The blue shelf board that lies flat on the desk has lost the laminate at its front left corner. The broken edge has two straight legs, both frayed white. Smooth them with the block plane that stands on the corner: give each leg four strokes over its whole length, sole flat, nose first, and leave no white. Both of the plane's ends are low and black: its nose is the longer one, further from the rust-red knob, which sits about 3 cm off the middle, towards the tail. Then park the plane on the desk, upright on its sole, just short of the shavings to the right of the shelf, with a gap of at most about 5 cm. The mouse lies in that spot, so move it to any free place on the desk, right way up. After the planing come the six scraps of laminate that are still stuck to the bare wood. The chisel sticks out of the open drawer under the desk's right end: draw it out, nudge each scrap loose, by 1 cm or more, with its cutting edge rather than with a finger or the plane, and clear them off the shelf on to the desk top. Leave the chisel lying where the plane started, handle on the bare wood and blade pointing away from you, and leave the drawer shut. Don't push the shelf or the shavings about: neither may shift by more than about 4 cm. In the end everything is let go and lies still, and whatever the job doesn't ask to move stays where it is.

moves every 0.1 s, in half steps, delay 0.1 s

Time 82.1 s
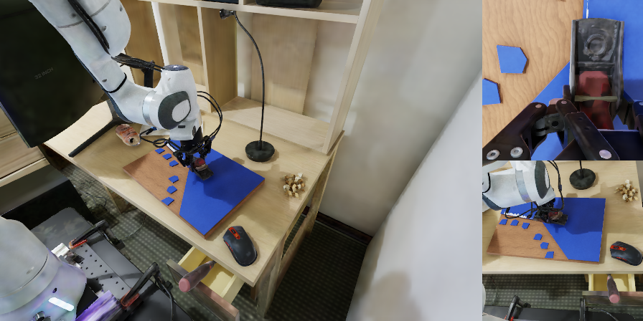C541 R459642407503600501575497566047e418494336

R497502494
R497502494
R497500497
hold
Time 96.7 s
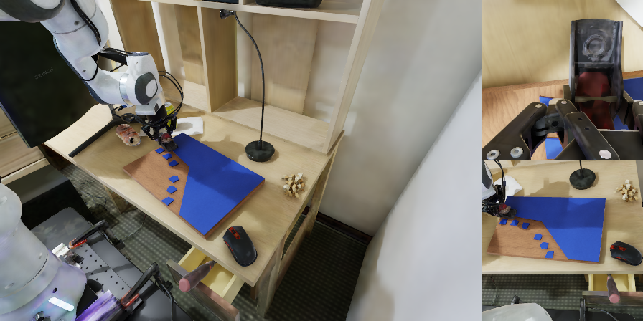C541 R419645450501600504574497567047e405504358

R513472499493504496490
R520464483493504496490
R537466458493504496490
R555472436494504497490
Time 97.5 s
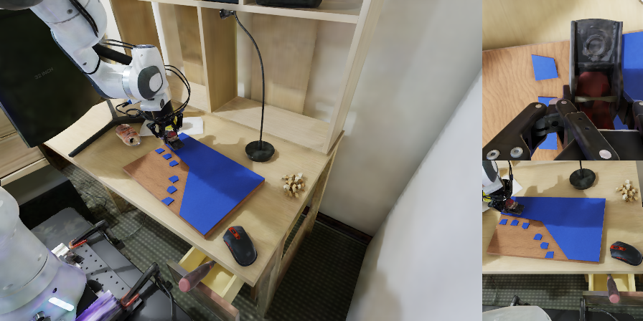C541 R430638441502600502575497566047e406499351

R551500429
R552500427
R548498434
R553498431
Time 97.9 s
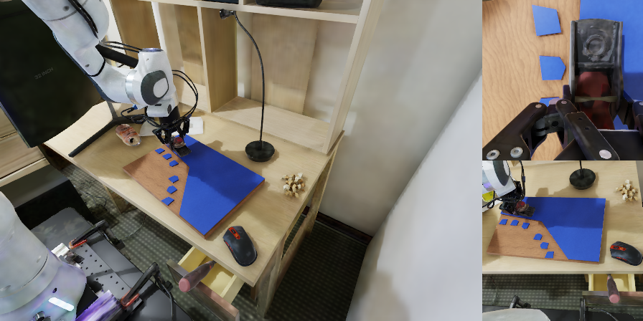C541 R438639431502600501575497566047e408496347

R555498430
R550498437
R552502433
R552504436
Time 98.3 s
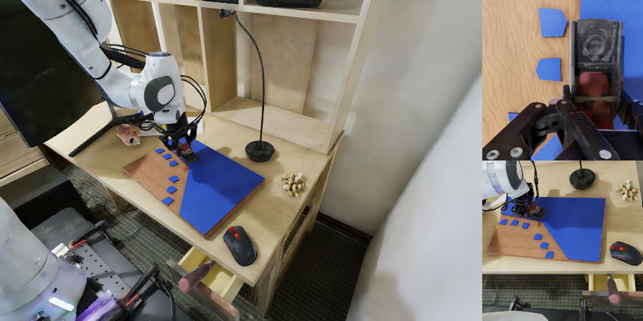C541 R447639421502600501575497566047e410494343

R549506438
R533506457
R527508465
R523510472
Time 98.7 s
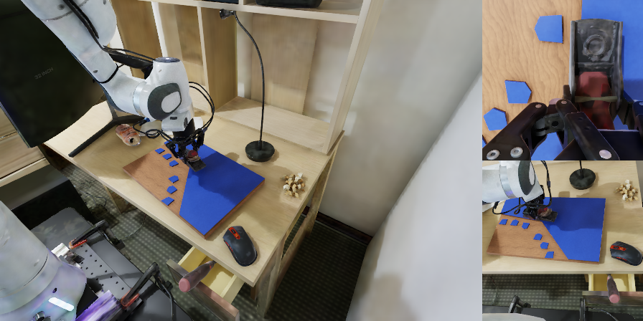C541 R453640413502600501575497566047e411493340

R522510473
R523510475
R522510479
R519508482
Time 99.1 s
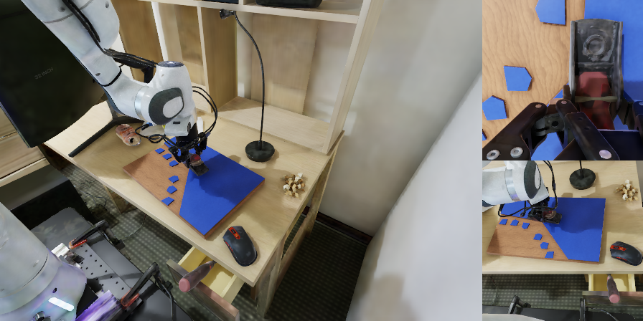C541 R456641409502600502575497566047e412493339

R517508483
R516508485
R517510486
R514508489
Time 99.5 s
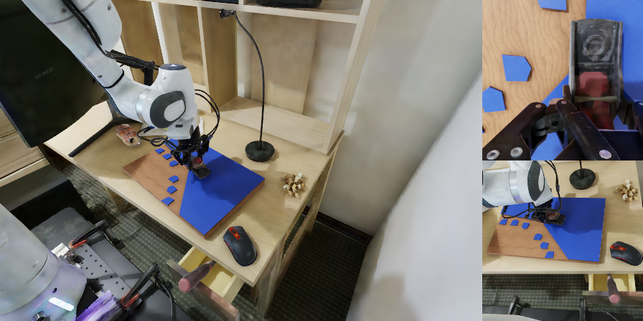C541 R457642407502600502575497566047e413493339

R511506492
R509506497
R506506500
R506504500
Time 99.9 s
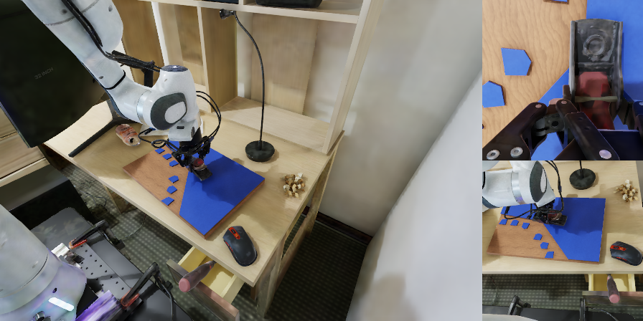C541 R458642406502600502575497566047e413493339

R506504500
R506504500
R503504500
R500506503
R499506504
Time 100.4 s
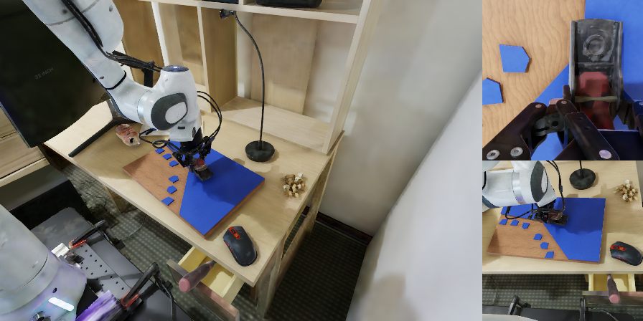C541 R459642406503600502575497566047e413493339

R499504504
R499504504
R500504503
hold
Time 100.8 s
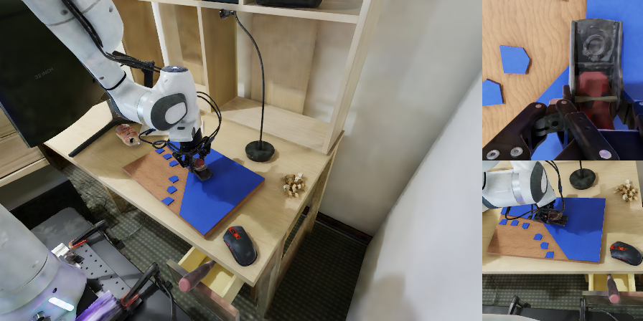C541 R459642406503600502575497566047e413493339

hold
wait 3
R501504504
R500510506
R497516506
